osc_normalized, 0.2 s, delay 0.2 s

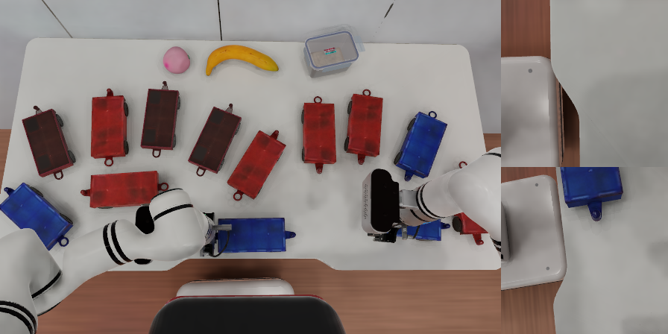R 221 -287 119, -7 10 -99, 99 -12 -8, 35. L 207 51 37, 0 -9 -100, 100 -2 0, 21. Camera 149 -8 858, 25 -3 -97, -2 -100 3

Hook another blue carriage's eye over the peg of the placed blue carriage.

[0.038, -0.104, -0.001, -0.001, 0.001, -0.002, -0.09, 0.000, 0.000, 0.000, 0.000, 0.000, 0.000, 1.00]
